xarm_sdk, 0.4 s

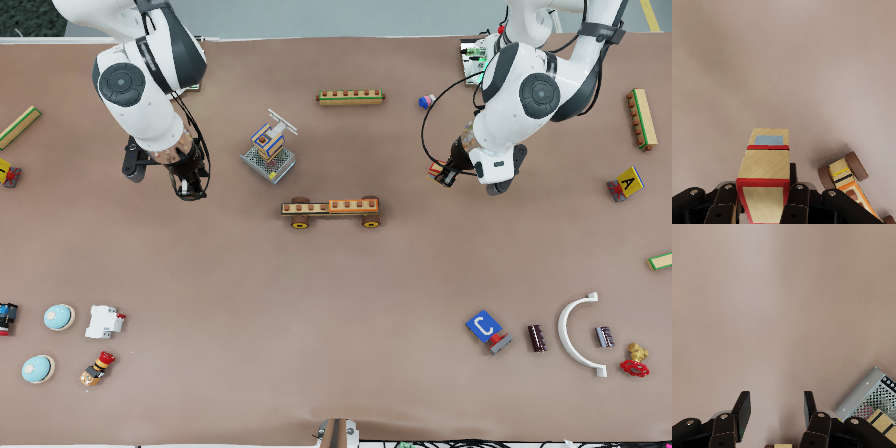R 452 -293 204, 0 1 -100, -100 -2 0, 48. L 411 272 182, -12 -19 -97, 85 -53 0, 32. Camera 861 37 1038, -35 -2 -94, -1 100 -2
right.set_servo_cartesian([451.8, -293.2, 203.5, 179.8, 0.6, -88.9])
right.set_gripper_position(468)
left.set_servo_cartesian([411.1, 272.0, 181.6, -179.7, 13.1, 58.3])
left.set_gripper_position(307)

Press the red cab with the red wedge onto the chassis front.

right.set_servo_cartesian([450.9, -291.6, 202.1, 179.7, 0.4, -88.9])
right.set_gripper_position(464)
left.set_servo_cartesian([426.2, 202.8, 173.8, -180.1, 13.2, 65.4])
left.set_gripper_position(1)
